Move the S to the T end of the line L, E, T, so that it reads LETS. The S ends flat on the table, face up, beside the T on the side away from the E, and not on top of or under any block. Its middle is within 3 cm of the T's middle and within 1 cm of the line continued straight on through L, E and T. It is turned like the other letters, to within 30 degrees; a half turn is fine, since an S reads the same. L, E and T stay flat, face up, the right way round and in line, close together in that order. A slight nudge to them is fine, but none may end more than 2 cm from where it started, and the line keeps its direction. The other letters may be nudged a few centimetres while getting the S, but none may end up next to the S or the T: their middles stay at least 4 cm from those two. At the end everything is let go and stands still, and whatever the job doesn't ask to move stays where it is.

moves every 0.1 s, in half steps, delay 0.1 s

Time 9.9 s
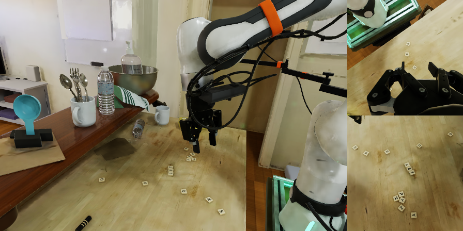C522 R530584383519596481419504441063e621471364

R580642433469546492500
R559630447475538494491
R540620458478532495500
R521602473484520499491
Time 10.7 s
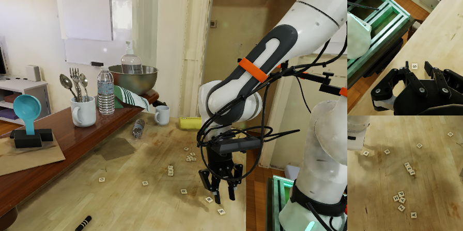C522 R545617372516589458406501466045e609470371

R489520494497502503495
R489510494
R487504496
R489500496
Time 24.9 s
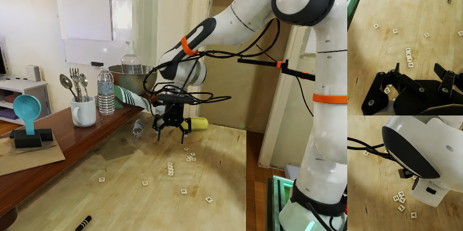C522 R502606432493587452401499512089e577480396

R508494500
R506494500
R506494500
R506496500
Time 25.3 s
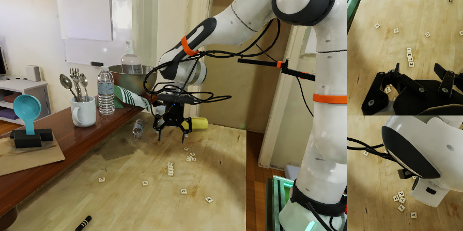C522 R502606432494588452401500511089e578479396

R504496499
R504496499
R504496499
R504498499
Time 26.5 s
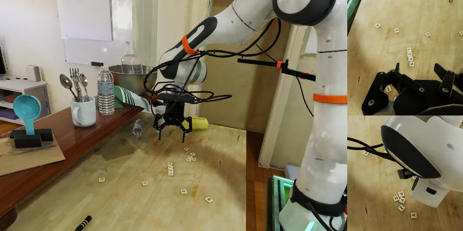C522 R503605432494588453401500511089e578479396

done
